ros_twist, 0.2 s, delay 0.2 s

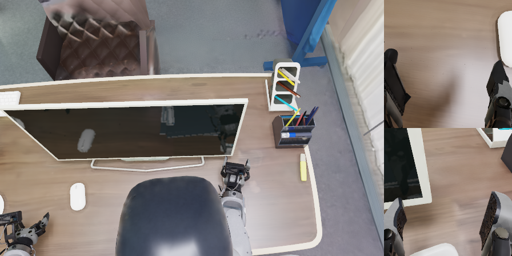R 435 -226 103, 96 -23 -13, -23 -97 1, 82. L 255 554 109, 80 11 -59, 14 -99 0, 86. Camera 74 -37 1248, 41 -1 -91, -6 -100 -1

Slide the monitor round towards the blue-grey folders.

right_twist: {linear: {x: 0.045, y: -0.005, z: 0.009}, angular: {x: 0.00, y: 0.00, z: 0.00}}
right_gripper: {position: 0.082}
left_twist: {linear: {x: 0.000, y: 0.000, z: 0.000}, angular: {x: 0.00, y: 0.00, z: 0.00}}
left_gripper: {position: 0.086}
